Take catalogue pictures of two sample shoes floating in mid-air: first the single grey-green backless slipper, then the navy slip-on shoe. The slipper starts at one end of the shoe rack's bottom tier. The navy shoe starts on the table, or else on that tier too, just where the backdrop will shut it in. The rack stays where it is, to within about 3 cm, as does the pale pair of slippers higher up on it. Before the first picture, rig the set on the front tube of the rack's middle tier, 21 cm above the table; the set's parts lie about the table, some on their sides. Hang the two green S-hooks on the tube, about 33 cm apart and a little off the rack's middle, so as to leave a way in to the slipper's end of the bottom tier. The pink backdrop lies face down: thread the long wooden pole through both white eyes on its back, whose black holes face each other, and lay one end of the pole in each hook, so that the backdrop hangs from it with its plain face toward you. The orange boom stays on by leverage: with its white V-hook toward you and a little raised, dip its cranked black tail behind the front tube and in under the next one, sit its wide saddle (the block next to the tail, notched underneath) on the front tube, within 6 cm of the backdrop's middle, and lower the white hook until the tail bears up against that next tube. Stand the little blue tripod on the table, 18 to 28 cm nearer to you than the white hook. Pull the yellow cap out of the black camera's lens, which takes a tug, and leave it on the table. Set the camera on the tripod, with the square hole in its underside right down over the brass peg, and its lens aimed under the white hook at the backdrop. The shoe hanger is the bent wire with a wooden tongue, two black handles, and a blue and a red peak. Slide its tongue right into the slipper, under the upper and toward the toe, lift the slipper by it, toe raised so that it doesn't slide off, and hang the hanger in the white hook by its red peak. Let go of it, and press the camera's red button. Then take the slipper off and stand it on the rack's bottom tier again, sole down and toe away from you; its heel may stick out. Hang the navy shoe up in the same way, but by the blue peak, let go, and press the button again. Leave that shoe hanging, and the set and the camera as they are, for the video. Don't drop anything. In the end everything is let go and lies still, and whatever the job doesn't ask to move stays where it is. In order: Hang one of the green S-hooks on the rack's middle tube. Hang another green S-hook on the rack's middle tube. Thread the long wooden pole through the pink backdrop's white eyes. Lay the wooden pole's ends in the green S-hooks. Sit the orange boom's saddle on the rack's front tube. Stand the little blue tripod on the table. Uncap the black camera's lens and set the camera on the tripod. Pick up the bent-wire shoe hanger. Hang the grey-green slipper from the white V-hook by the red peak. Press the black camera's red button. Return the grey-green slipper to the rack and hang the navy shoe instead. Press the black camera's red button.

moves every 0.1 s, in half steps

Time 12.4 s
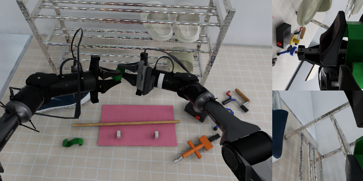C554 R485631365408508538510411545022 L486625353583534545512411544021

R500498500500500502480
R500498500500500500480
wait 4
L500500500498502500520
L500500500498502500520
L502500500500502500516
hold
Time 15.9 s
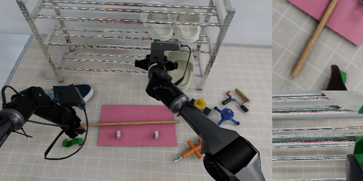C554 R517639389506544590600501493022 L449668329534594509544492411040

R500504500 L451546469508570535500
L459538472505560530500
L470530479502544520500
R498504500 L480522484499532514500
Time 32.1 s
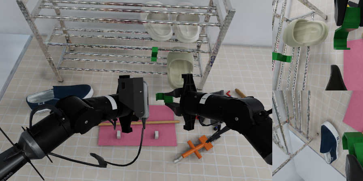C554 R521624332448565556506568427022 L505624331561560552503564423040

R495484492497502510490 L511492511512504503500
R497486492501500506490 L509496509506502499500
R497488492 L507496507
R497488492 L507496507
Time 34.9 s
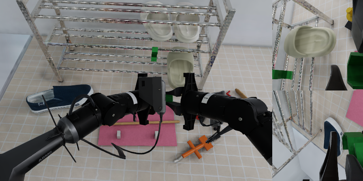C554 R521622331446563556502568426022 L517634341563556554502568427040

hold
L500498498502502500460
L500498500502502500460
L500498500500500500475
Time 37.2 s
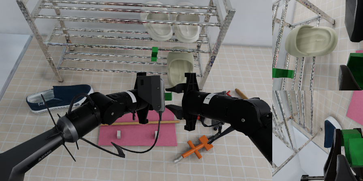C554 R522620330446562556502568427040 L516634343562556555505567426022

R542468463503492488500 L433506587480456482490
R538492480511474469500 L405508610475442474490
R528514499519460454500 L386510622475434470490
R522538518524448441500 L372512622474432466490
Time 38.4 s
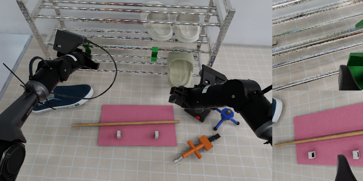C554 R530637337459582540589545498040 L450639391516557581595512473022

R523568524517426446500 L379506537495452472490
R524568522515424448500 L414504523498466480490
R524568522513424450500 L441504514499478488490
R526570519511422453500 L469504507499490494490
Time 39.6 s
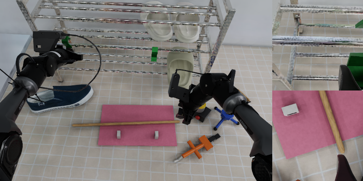C554 R539667345479596516523489597040 L435640395506557582600500492022

R526550499496440478500
R522536498496458484500
R518528498497470488500
R516518496495484492500
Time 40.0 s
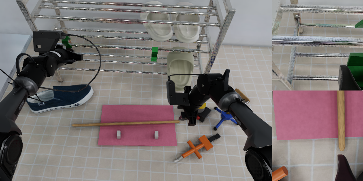C554 R541672346482598512499487599040 L435640395506557582600500492022

R514512497495492494500
R512508495496498496500
R510508495
R510508495
R510508495
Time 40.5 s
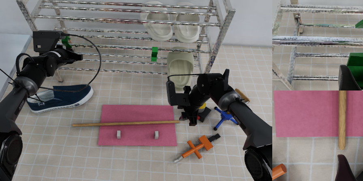C554 R541673346482598512497487599040 L435640395506557582600500492022

R510508495
R508506495
R504504498
hold
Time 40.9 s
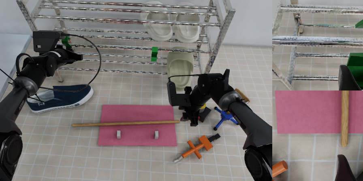C554 R542673346483598511497489599040 L435640395506557582600500492022

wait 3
L501510508
L500520516500498500490
L500530522
L499532526
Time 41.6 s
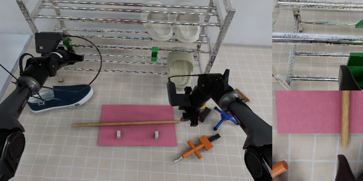C554 R542673346483598511497489599040 L435644397506558581600500493022

L498520520
L500514518
L502512516
L500512516
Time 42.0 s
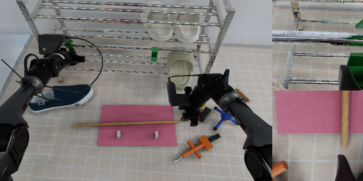C554 R542673346483598511497489599040 L435648400506558581600500493022

L500514516
L499510512
L501508510
L501508508
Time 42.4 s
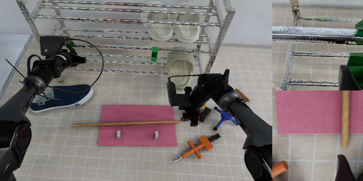C554 R542673346483598510497489599040 L435651402506558581600500493022

L501504508
L501506506
L501508506
L500504504
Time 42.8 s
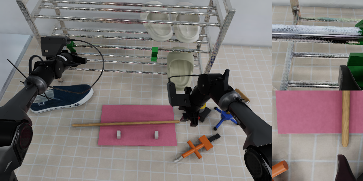C554 R542674346483598510497489599040 L435652402505558581600500493022

hold
hold
hold
L502500500502498500525
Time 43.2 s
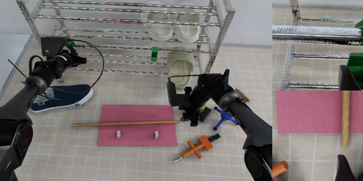C554 R542674346483598510497489599040 L435652403505557582600500493024

L502502500502498500525
L500502500500498498520
L502506498
L502506498
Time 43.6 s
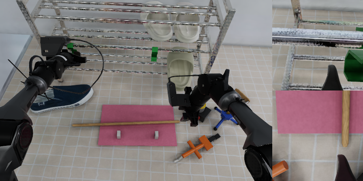C554 R542674346483598510497489599040 L435652403505556583600500495046

L502506498
L502506498
L502506498
L502504498
L501494486
L499486472
L515482446493508507500
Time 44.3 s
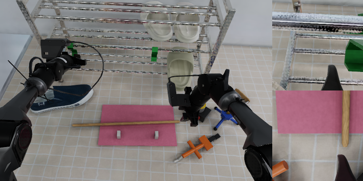C554 R542674346483598510497489599040 L435654400505559581600499494046

L529472427491516513500
L560496415480536524500
L585524411469550535500
L602548401462566542500
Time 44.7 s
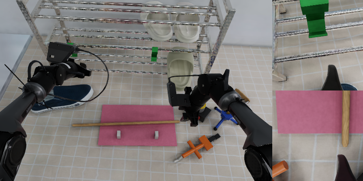C554 R542674346483598510497489599040 L445655387512569571596511474046

L609558390460574542500
L602554381462580542500
L598546377464582538500
L589538370465586534500
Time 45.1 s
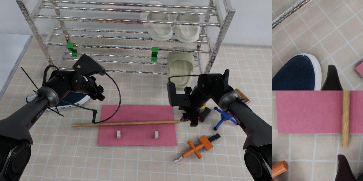C554 R542674346483598510497489599040 L462666367520587545571519432046

L581532367465588530500
L572524362466588524500
L564518361466588522500
L550508376471578515500
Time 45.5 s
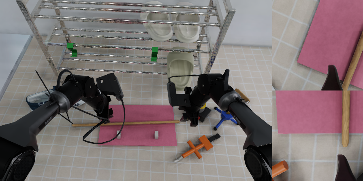C554 R542674346483598510497489599040 L473670348523595519533511406046

L537502392477568510500
L522498421484548506500
L514494444488532503500
L507494469494518501500
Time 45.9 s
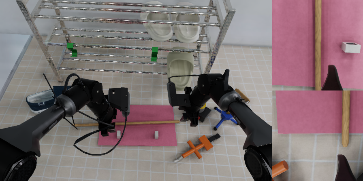C554 R542674346483598510497489599040 L478672334521598501501501400046

L502492484496508500500
L501492490
L501492492
L501492494
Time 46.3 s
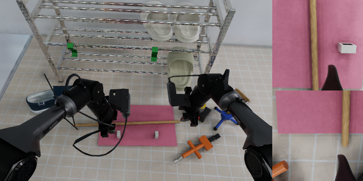C554 R542674346483598510497489599040 L478672332521598500499500400046

L501490494
L502492496
L502494498
hold
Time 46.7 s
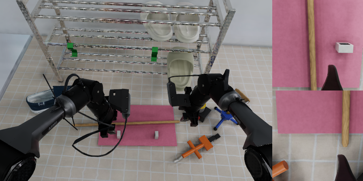C554 R542674346483598510497489599040 L478671332521598499498499400046

hold
hold
R498508500500500500486 L502510500502500500495
R496518500500500500486 L506522499502500500495
R492534501500500500493 L510546499
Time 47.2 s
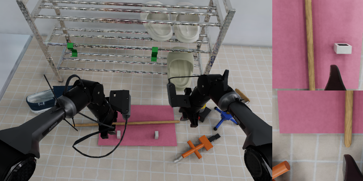C554 R543675345484598509497490599027 L479672331521598499498499400041

R490544503 L512560499
R490536505 L508556501
R489532507 L506554501
R489528507 L506550501
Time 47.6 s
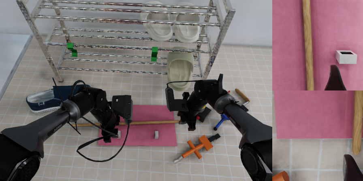C554 R542681345484598508497491600027 L480678331522598500498500400041

R491524507 L506544501
R491524507 L506540499
R491522507 L504538500
R489520507 L502536500
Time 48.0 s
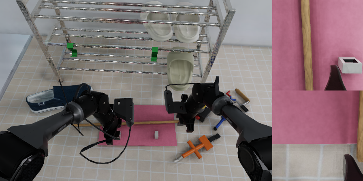C554 R542686345485598509497491600027 L482683331522598500498501400041

R491516507 L502532500
R491514507 L502532500
R491516507 L502532500
R488516505 L502532500
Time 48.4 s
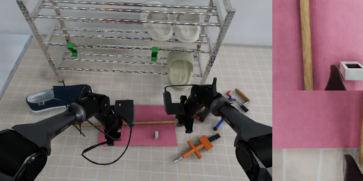C554 R541688345485598509497490599027 L482685331522598500498501400041

R490510505 L500526498
R490504503 L498522498
R492500505 L498518498
R492500505 L498516500
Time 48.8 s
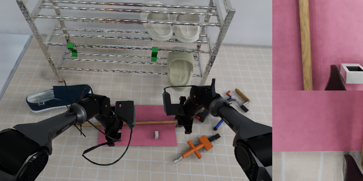C554 R541689345485598509497490599027 L482686331522598500498501400041

R492498505 L498516500
R492500505 L498516498
R492500503 L498514498
R494500503 L498508500
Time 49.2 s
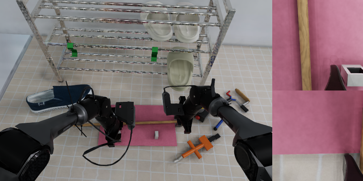C554 R540689346484598510497490599027 L482688331521598500498500400041

hold
hold
hold
hold
R500500500500500500474 L500500500498500500460
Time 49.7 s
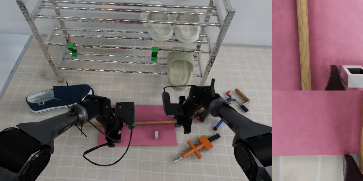C554 R540689346484598510497489599027 L482689330521598499498500400041

R500500500500500500474 L500500500498500500460
R500500500500500500488 L500500500500500500475
R500498500500500500492 L500498502500500500479
R500498500500500500492 L500498500500500500479
R500498500500500500492 L500500500500500500479
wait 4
R500486500 L500488500
R502472498 L500478500
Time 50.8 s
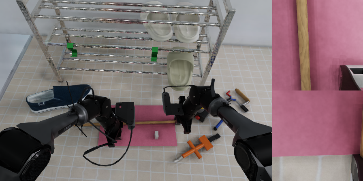C554 R540689346484598510497490599009 L482689330521598499498500400022

R502450498 L500462500
R502428498 L498446502
R527428485502504500492 L478444500502500498490
R551440469502506498492 L458446500506502497490
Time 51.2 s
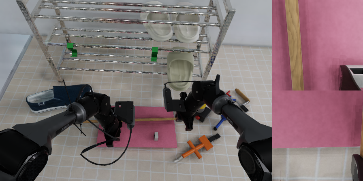C554 R541681345483598510497489599010 L480684328520598495497496400022

R553462468 L456458503508502497490
R564482461498506498492 L450472499508502497490
R570492455498506498492 L443482494506502497490
R577496448500508498492 L436486488504504498490
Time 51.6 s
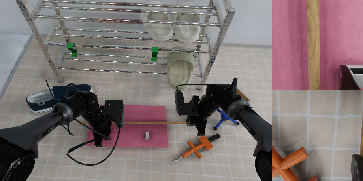C554 R551678337484598509501491600010 L471682327520598496496497400022

R555494466502506500492 L455484495506502497490
R551492469504506500492 L457484496506502497490
R557492464504506500492 L453484495506502497490
R570494453504508500492 L443486490506504497490
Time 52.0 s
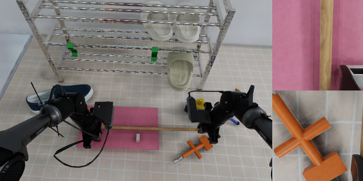C554 R558678332485598509503492600010 L464682326520598496495497400022

R551494469504506500492 L457486494506502497490
R551494467504506500492 L457486494506502497490
R554494460502508502492 L453486495506502497490
R567494449502508502492 L443486490506504497490
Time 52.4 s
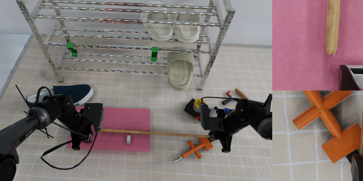C554 R569678324485598510508492599010 L455681325521598496494498400022

R549494465502506500492 L457486492
R548494463504506500492 L457488490
R550496459504506500492 L457488490
R554496454502506500492 L453488489502502498490
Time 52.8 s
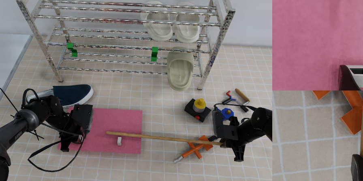C554 R577677316485598510511491599010 L447681323521598497493498400022

R546496461 L459488490
R537496466 L465488490504504500490
R529498469 L469490491
R523498471 L473490491
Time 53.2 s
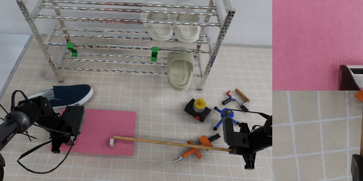C554 R582677311485598511512491599010 L441681322521598497492498400022

R518498476 L477490492
R516498480 L481490494
R511498487 L487490495
R499498492500498500492 L494490497
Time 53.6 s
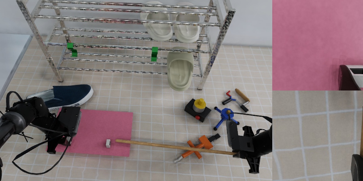C554 R584678309485598511512491599010 L438681322521598497491499400022

R492498497502496500492 L498490496
R486500499502494500492 L500490496
R486500499502494500492 L500490496
R490500499 L500490496
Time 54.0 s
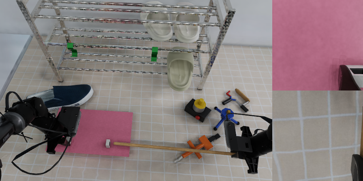C554 R583678309485598511509491599010 L438680322521598497491499400022

R494498499 L500492496
L500496498
hold
hold
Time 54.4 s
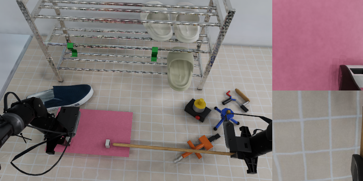C554 R582678309485598511509490599010 L438680321521598498491500400022

hold
hold
hold
hold
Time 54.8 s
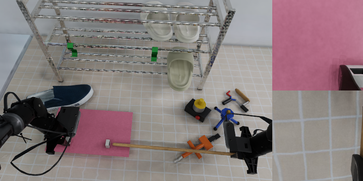C554 R582678308485598511509490599010 L438680321521598498491500400022

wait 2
R496500500 L498500500
R490500501
R486500503 L500500500
R484500504 L502500502
R486500503 L502500502
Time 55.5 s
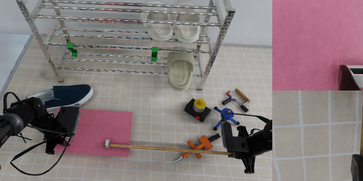C554 R580677309485598511508490599010 L437680321521598498491500400022

R486500503 L504500502
R486500505 L506500501
R486500505 L508500503
R486500503 L508498503
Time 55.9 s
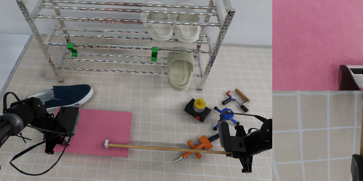C554 R579677309485598512508489599010 L437680321521598498491500400022

R483500506 L514498503
R481500508 L520498502
R477500510498500502492 L524498504
R475500511 L530498503
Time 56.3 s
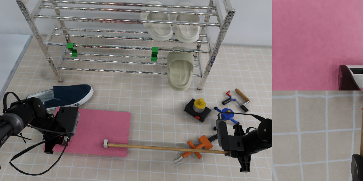C554 R578677310486598513507488599010 L436680322518598499491500400022

R471500511 L534498502497500494490
R469502511 L538496502497500492490
R500500500500500500492 L500500500500500500490
R500500500 L500500500
